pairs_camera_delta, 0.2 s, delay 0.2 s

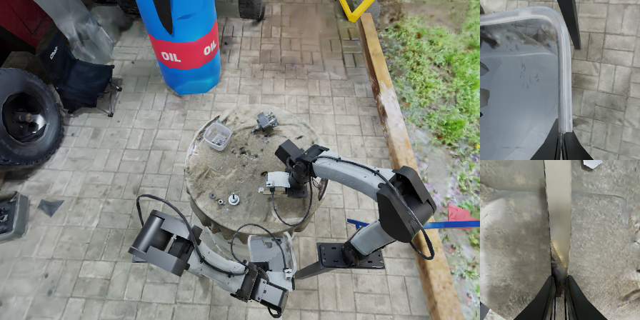R 178 112 895, -7 48 87, 1 -88 48, 11. L 93 378 824, 39 23 89, 8 95 -29, 2. Camera 891, -1 -48 -88

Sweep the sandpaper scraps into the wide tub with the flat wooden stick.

R: position x=-11 y=-52 z=+36 rotation rx=-0.9 ry=-0.8 rz=+1.1 grip=-11 | L: position x=+0 y=+0 z=+0 rotation rx=+0.0 ry=+0.0 rz=+0.1 grip=-2
